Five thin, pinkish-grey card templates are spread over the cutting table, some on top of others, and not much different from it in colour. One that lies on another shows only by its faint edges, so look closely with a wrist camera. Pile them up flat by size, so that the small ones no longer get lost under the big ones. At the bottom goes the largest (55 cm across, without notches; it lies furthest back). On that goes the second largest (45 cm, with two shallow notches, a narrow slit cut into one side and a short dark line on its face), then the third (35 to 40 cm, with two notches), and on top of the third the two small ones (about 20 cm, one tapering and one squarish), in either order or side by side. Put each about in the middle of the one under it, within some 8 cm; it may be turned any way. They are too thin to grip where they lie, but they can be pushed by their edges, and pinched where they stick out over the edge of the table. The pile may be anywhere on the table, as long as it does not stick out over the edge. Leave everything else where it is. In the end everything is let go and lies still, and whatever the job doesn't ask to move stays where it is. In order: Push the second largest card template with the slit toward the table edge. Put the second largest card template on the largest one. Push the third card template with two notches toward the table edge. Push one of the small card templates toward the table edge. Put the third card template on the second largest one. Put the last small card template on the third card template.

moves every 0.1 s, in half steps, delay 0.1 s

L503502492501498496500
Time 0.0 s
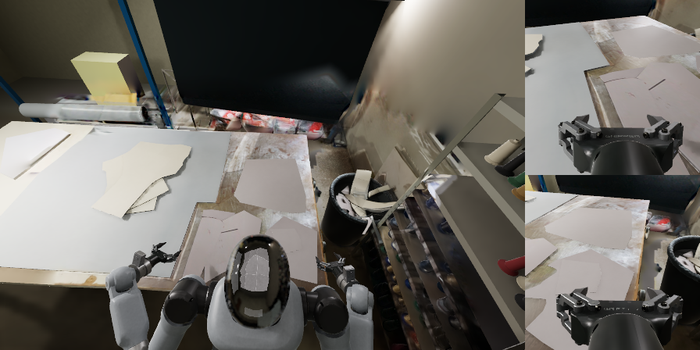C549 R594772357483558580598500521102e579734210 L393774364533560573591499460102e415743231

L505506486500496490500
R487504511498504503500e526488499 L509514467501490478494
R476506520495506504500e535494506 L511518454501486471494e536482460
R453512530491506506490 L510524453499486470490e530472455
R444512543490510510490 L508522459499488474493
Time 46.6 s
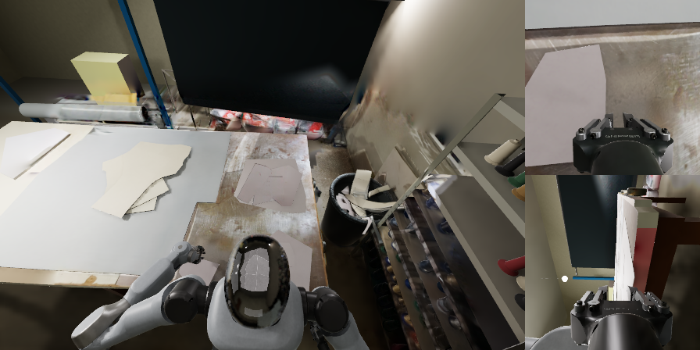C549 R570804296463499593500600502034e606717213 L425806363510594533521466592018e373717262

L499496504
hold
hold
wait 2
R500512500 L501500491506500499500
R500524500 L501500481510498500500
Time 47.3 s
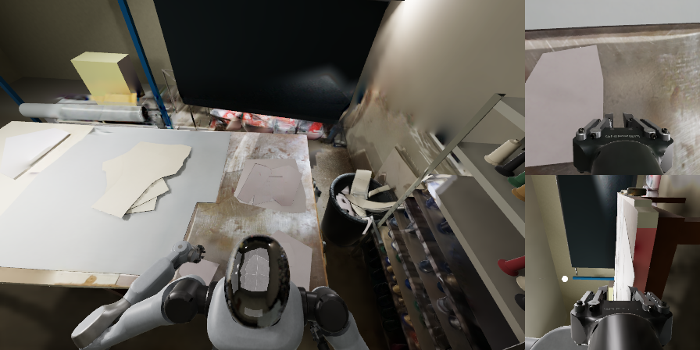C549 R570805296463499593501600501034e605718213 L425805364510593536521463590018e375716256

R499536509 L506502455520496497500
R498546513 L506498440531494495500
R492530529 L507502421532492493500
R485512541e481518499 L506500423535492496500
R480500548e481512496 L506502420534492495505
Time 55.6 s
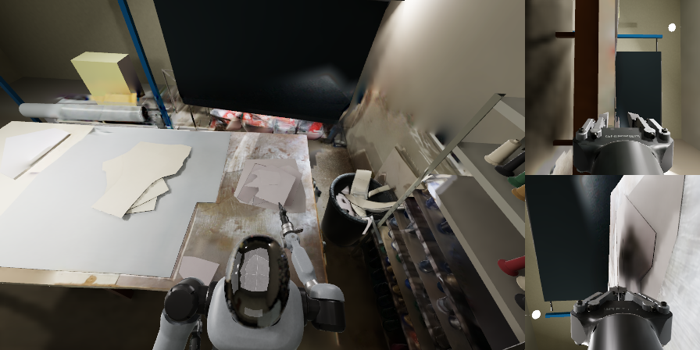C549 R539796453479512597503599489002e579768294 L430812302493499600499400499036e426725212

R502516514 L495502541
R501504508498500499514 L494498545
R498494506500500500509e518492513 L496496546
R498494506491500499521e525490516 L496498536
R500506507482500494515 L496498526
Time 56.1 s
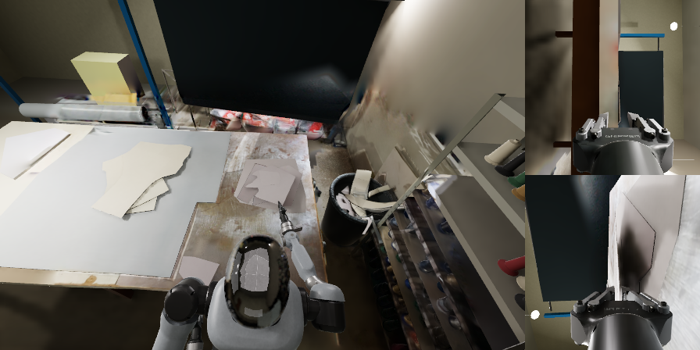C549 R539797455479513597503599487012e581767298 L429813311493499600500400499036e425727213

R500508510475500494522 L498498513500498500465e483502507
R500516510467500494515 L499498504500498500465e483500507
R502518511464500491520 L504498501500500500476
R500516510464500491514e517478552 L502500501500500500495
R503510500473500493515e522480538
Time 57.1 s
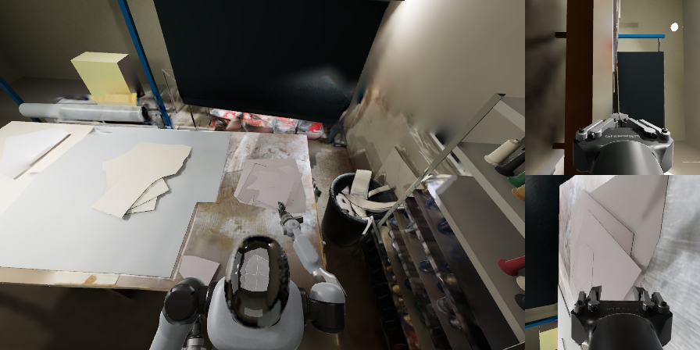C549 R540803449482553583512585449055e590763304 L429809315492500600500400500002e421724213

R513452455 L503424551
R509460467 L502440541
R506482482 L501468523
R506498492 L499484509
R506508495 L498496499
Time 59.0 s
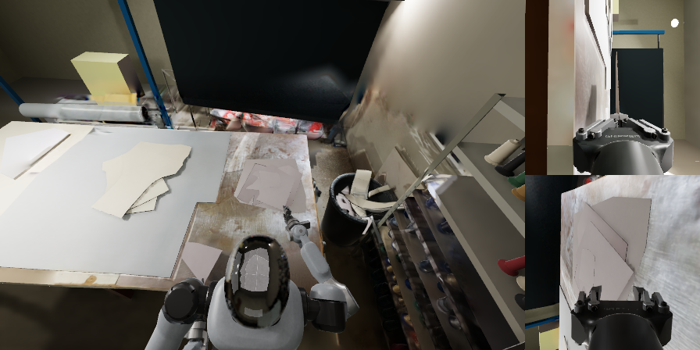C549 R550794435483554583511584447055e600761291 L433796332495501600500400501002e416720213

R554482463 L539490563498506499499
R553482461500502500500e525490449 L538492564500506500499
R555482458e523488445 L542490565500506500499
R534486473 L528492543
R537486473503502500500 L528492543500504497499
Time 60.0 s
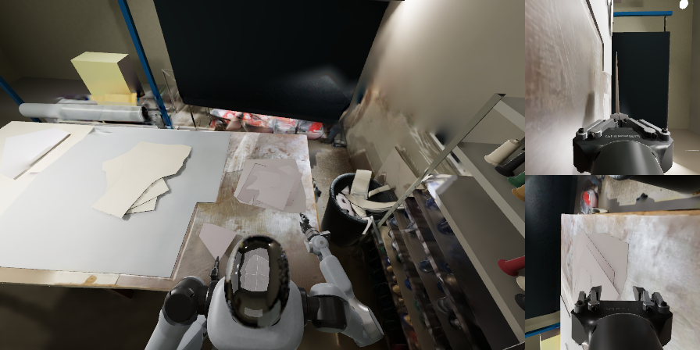C549 R573788417485554583509584447055e614752270 L449795358502505600500400505002e414733223

R558482461 L541490566500506500499
R536486474e508484461 L528492543
R537488473501502498500e505484462 L527496542498504499499
R545486466 L536502553497506500499
R556484459 L541492566500506500499
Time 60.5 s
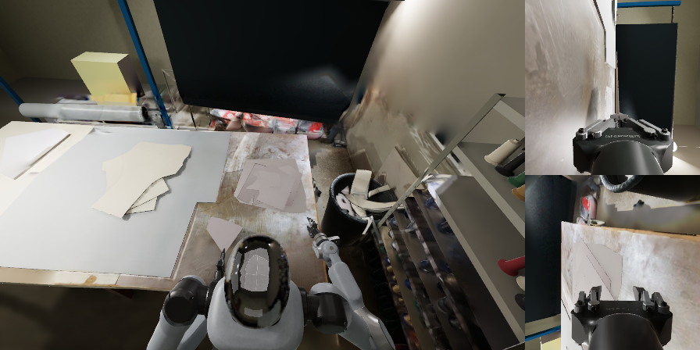C549 R583785410487554583508584446055e618747261 L456794370506506600500400506002e414740229

R539486474 L527498542
R524490480501502498500 L525500540497504500499
R519490484 L534504552496506502499
R524490480 L539496565499508502499
R518492488 L527500542
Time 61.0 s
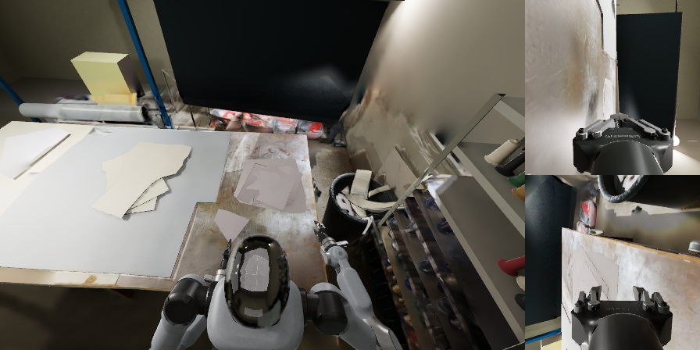C549 R592783403488554583508584446055e621741253 L464793384510508599501400508002e415748238

R505494496 L528502540e516526529
R497496500 L537506551497506500499e521534540
R497496500 L542500565498508499499
L526500543
L528504540497504500499
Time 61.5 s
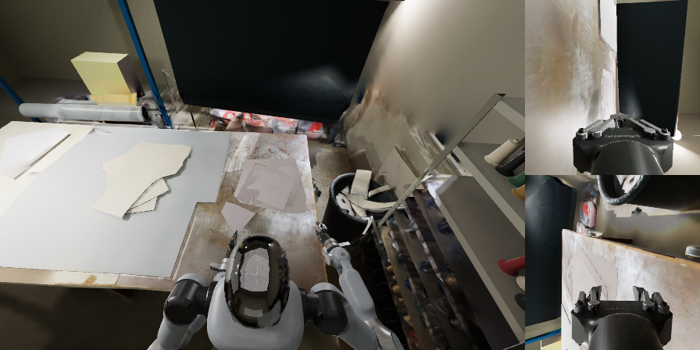C549 R594783402488554583508584446055e621740251 L472792398515508599501400508002e418757249

L537508551496506502499
L542498565497506500499
L528502540
L528502540499504502499
L536508553497506500499e507520559
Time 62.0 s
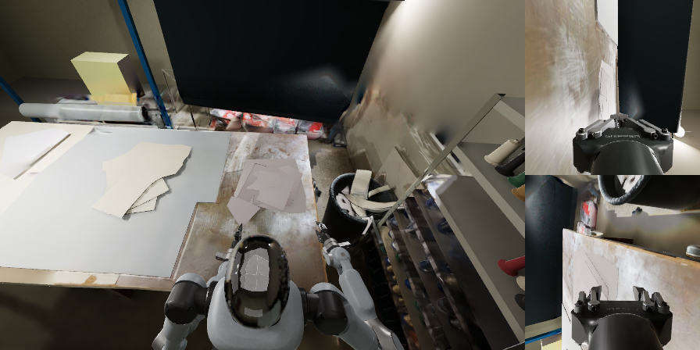C549 R593782402488554583508584447055e621740251 L479793409518511598502401511002e421762259

L542500565497508500499e508522570
L528504540
L527504542
L537508551497506500499
L543500563497508500499e513512571
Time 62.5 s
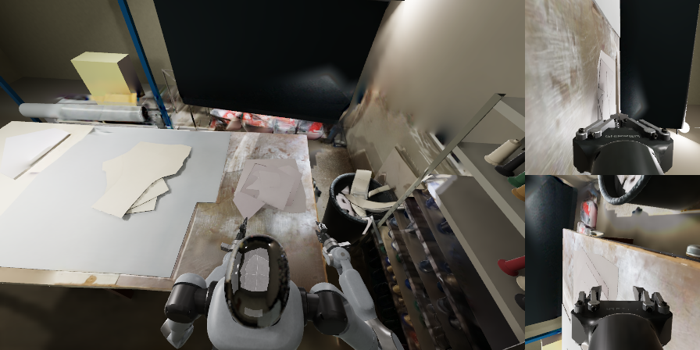C549 R593782402488554583508584447055e621740251 L488793424523513597503401512002e425766273

L524504542e500506552
L527504542499504502499
L531510552496506502499
L540502564497506500499
L527504542
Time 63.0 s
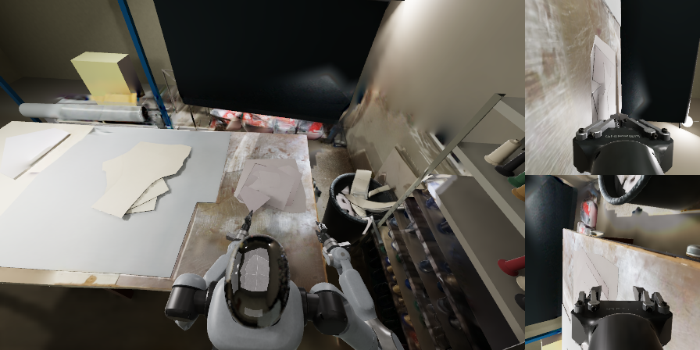C549 R593782402488554583508584447055e621740251 L495793437526514595504401514002e428768288

L528508540497504500499e507498552
L534510552496506502499e506494566
L536500566498506503499
L527504542
L528508540497504500499
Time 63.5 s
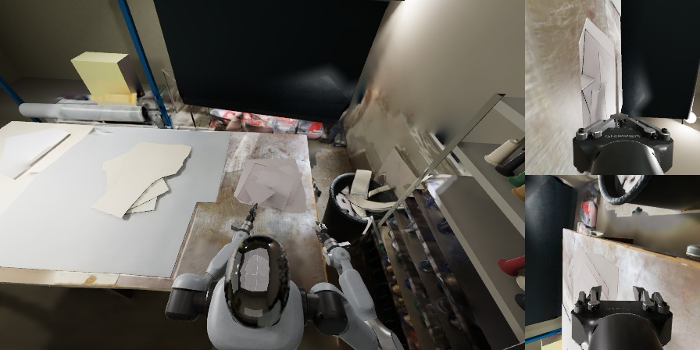C549 R593782402488554583508584447055e621740251 L502793449529516594505401515002e432768301

L534510552496506502499
L540502564497506500499e519482576
L527504542e503484557
L524508542498504503499
L529510553496506502499
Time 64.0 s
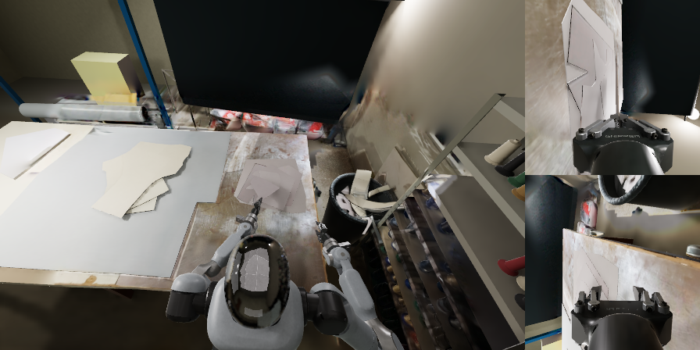C549 R593782402488554583508584447055e621740251 L509793460533518593505402517002e437765314

L538502564497508500499
L524506542
L522510541496502502499
L534512552496504502499e528466564
L542502562497506500499e534456576
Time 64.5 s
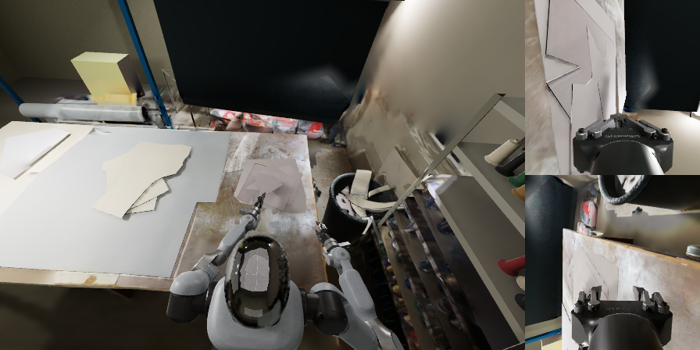C549 R593782402488554583508584447055e621740251 L517794473537520591506402519002e444760327

L526518553498506503499
L518532543
L510536527
L505530514
L499516504498500503514
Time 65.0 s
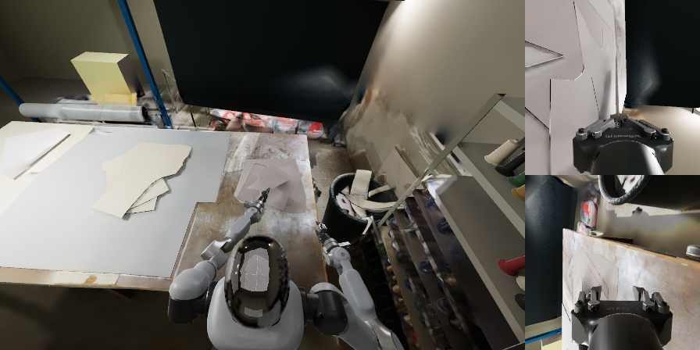C549 R593782402488554583508584447055e621740251 L523797484539520590507402519002e453752340

L500502503499500502509e491490513
L505494506495502504523e484486518
L504500508489502509517
L506506509477500511526
L509514509469500512517
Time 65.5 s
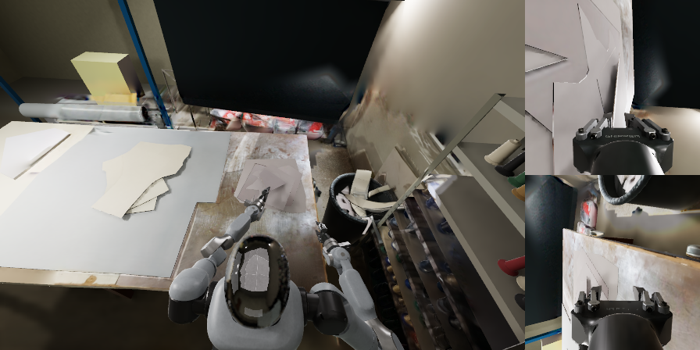C549 R593782402488554583508584447055e621740251 L523800485538530588511404527027e452749343

L505510506472502512522
L502512501472502512515
L494514481479500509513e481484516
L491504469488500506506e463500500
L482500453495502504500
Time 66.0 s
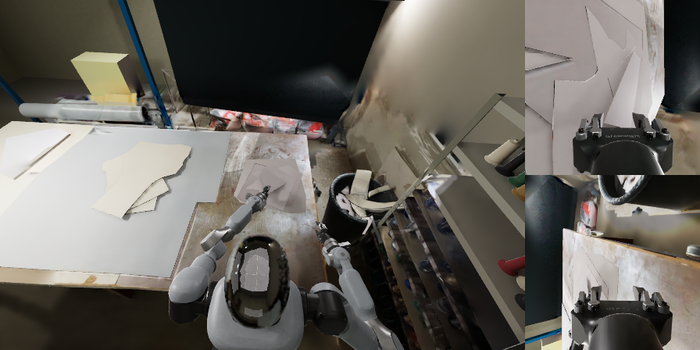C549 R593782402488554583508584447055e621740251 L522803484534552578519415549054e450744348

L484488447
L487468443
L491450447
L498452462
L497452463
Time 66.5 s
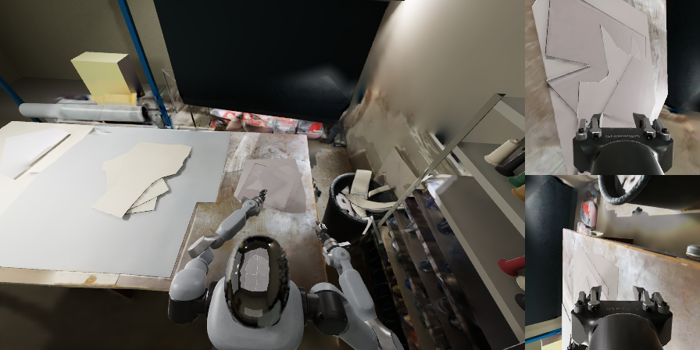C549 R593782402488554583508584447055e621740251 L517797472534554577520416550056e436749342

L487450456e451498486
L488452462e454496489
L493452458
L492450453
L489454460
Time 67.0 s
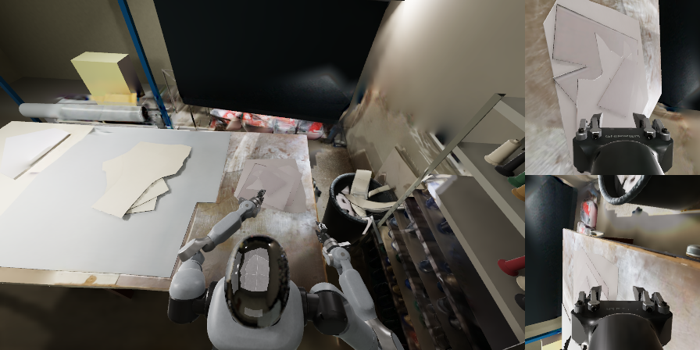C549 R593782402488554583508584447055e621740251 L513786462534554577520416550056e425748338

L493456465
L492466467
L493468473
L495474476
L495480479e494506488
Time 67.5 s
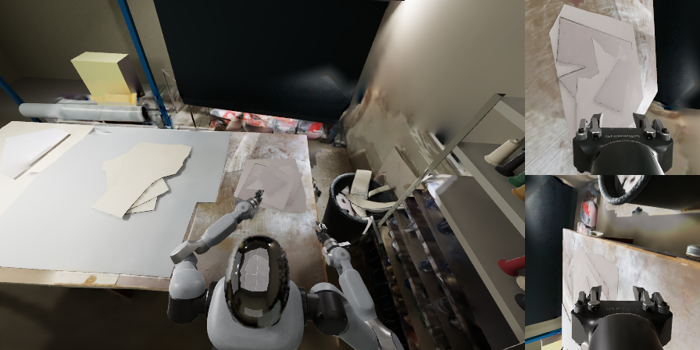C549 R593782402488554583508584447055e621740251 L510776455534553577520415550056e418747335

L497492488e501508491
L500494490
L500492490
L497492490
L494494491
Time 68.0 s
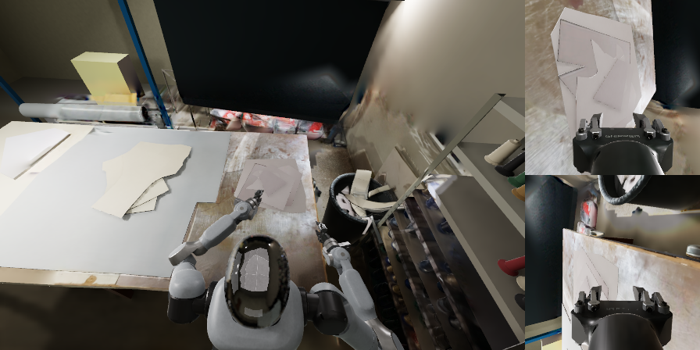C549 R593782402488554583508584447055e621740251 L509772452534553577519415549056e416748334

L494496491
L496496492
L496496492
L496498495
Le506508495
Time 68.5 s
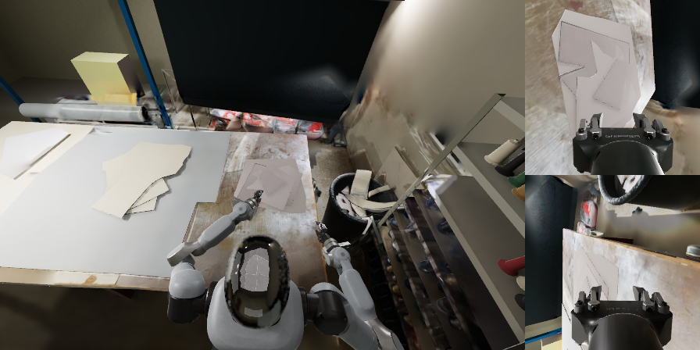C549 R593782402488554583508584447055e621740251 L509770450535553577520415549056e415748333

L498504499e509508494
L502504497
L501504498
L501504498
hold
